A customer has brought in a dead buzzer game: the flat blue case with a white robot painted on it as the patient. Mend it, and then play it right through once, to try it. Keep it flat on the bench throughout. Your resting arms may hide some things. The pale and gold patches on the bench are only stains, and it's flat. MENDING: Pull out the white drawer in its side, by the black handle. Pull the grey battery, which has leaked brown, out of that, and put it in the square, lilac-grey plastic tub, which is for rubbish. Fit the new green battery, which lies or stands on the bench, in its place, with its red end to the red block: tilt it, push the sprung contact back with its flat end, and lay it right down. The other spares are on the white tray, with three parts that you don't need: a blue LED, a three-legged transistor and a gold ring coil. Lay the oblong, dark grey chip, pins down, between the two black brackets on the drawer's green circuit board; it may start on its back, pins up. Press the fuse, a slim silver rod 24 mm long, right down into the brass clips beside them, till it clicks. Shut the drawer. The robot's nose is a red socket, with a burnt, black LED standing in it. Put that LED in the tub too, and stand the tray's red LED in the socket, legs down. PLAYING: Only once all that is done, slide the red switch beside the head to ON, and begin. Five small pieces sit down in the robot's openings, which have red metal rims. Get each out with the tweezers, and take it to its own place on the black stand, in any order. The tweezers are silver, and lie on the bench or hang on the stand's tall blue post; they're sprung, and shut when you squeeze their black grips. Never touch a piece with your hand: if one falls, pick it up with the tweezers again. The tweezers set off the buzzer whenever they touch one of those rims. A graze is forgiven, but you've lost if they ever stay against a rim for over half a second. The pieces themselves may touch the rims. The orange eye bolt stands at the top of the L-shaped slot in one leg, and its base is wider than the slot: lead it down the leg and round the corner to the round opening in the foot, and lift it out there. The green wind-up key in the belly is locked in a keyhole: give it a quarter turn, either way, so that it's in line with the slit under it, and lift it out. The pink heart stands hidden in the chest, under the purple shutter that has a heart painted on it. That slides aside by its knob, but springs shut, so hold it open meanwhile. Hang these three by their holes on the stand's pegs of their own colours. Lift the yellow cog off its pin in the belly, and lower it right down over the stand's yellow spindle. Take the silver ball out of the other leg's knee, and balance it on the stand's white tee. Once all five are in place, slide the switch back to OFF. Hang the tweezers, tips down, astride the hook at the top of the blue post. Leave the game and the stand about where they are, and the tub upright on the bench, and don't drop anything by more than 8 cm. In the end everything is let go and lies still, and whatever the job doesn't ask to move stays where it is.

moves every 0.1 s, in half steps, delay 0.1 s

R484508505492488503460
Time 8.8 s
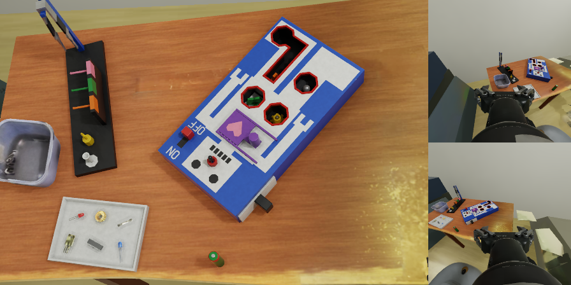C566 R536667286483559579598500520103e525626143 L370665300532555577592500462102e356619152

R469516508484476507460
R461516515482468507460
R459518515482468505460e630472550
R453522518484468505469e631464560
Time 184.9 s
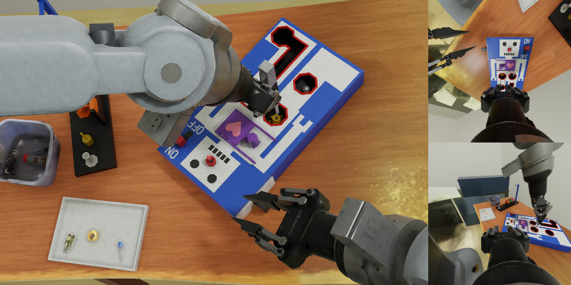C566 R471683302425552541547499588029e586585238 L483689343522593528426498567022e381584306

L498500504
L498498504
hold
hold
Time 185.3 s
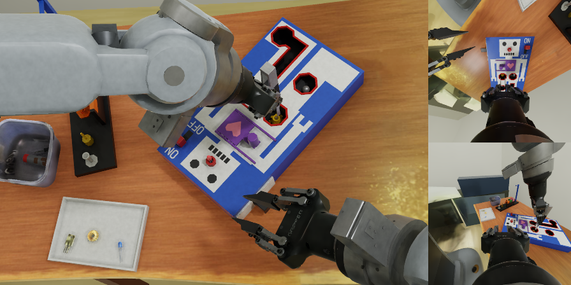C566 R471683302425552541547499588029e586585238 L482689343522593528426497568022e382583306

L500502500
L502504500498500500500
L502514500
L500522500
L498526498
L498522498
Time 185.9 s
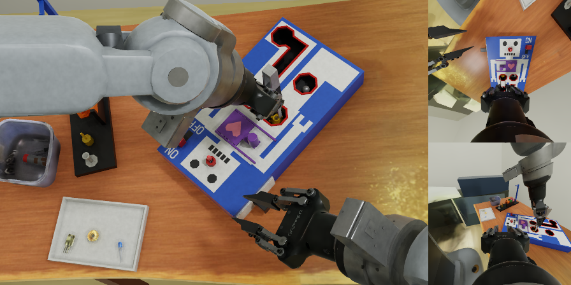C566 R471683302425552541547499588029e586585238 L483693343522594527426498568022e383584306

L500516500e510498501
L500514500e510498501
L498510502
L498508502
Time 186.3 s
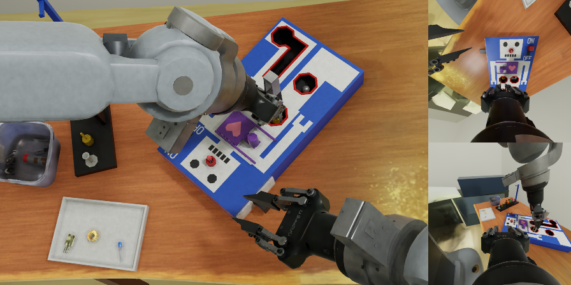C566 R471683302425552541547499588029e586585238 L483695344522594527426498568022e384585307

L500512498
L500514498
L500510498
L498504500
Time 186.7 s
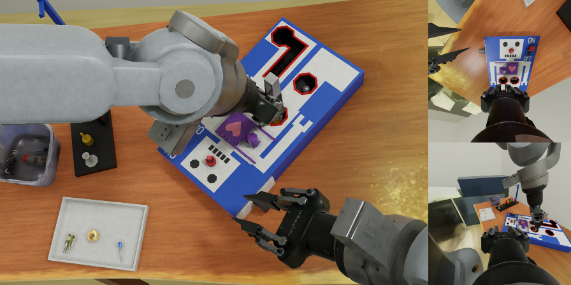C566 R471683302425552541547499588029e586585238 L483697343522594527426498567022e384586307

hold
hold
L500502500500500502491
L500502500500500502491
L500502498500500500493
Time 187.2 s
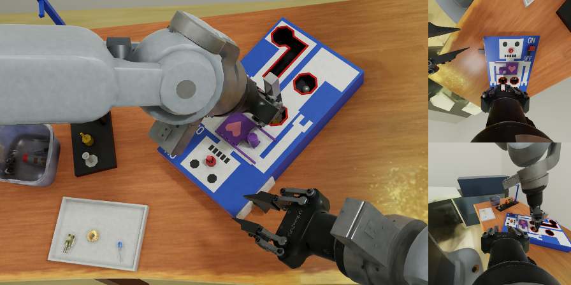C566 R471683302425552541547499588029e586585238 L483697343522594527426497568018e384586307

L498502500500500500495
L498502500500500500495
L500502498500500500495
L500500498500500500505
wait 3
L500492500
L500484500
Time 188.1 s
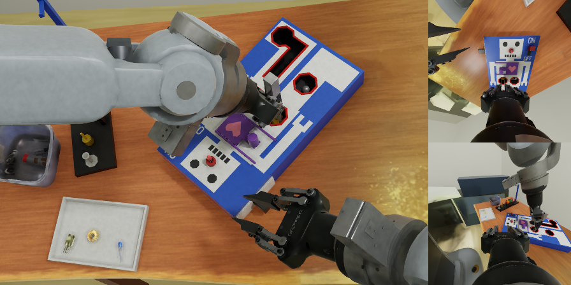C566 R471683302425552541547499588029e586585238 L483697343522594527426497568018e384585307

L500476500
L502472500
L502458502
L502442504
